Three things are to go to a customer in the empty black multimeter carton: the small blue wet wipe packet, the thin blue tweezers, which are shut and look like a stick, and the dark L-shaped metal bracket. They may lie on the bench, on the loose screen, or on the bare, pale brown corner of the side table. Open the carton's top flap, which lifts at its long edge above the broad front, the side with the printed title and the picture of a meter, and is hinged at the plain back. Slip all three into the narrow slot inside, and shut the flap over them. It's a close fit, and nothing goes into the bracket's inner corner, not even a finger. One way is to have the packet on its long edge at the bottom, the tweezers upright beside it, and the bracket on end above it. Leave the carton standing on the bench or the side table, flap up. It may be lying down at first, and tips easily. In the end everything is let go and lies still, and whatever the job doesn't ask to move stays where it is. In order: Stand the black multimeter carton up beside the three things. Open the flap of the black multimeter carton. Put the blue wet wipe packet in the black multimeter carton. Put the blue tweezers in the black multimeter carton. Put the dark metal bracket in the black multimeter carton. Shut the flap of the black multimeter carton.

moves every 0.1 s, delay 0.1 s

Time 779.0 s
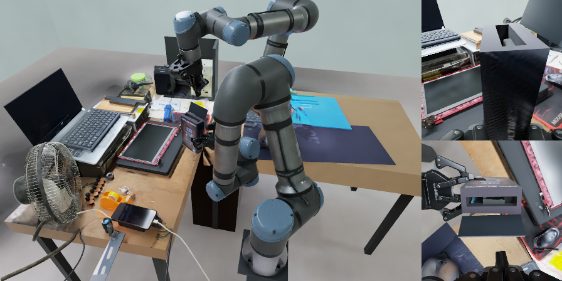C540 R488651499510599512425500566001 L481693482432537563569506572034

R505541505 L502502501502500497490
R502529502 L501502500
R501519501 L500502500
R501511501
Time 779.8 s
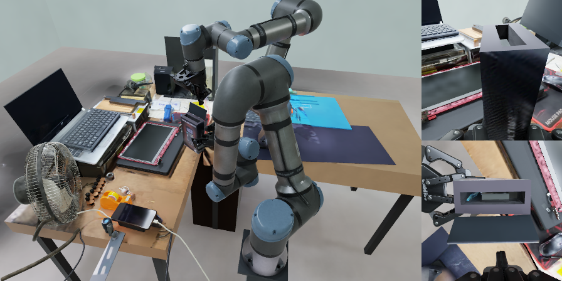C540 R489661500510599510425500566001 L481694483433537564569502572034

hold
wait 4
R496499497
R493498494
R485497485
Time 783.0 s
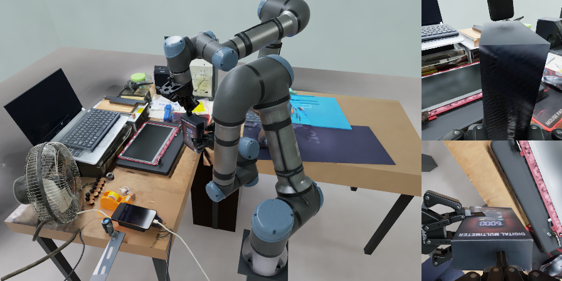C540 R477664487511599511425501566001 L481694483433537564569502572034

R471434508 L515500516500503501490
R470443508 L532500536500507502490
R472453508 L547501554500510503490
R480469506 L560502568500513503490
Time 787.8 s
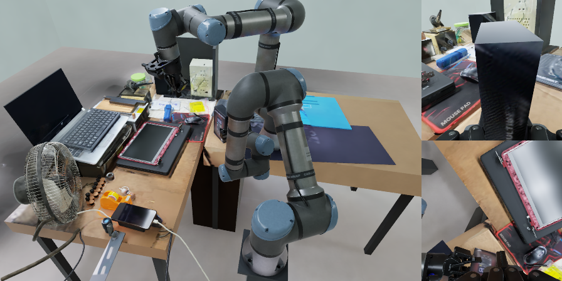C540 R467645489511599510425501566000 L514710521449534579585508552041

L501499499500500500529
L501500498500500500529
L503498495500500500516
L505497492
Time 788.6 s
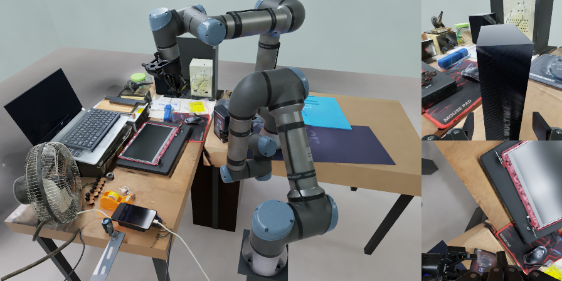C540 R467645489511599510425501566000 L517708516449534579585508551070

L525475459
L522476464
L515483475
L509489485
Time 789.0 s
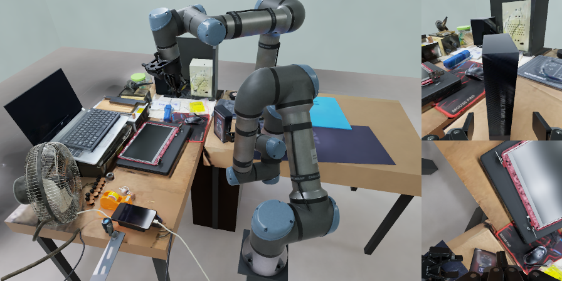C540 R467645489511599510425501566000 L524702507449534579585508551070

L505494492
L502498496
L501499498
hold
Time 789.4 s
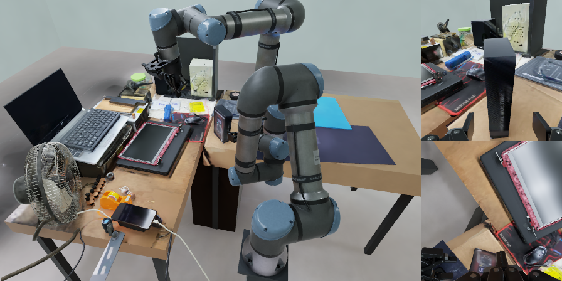C540 R467645489511599510425501566000 L525700505449534579585508551070

hold
hold
hold
hold
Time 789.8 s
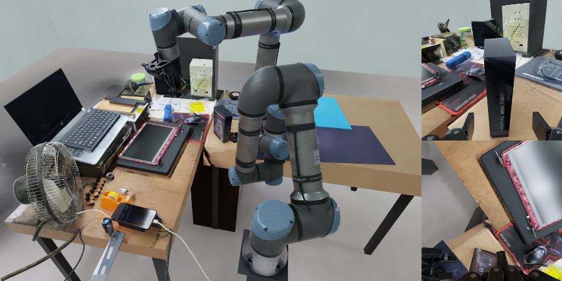C540 R467645489511599510425501566000 L525700505449534579585508552070

hold
hold
hold
hold
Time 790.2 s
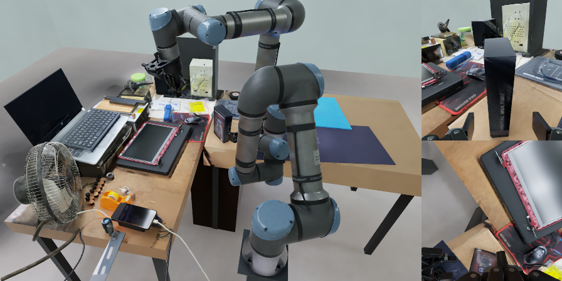C540 R467645489511599510425501566000 L525700505449534579585508552070

hold
hold
hold
hold
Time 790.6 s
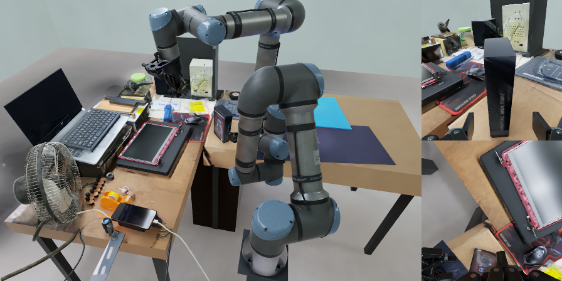C540 R467645489511599510425501566000 L525700505449534579585508552070

done
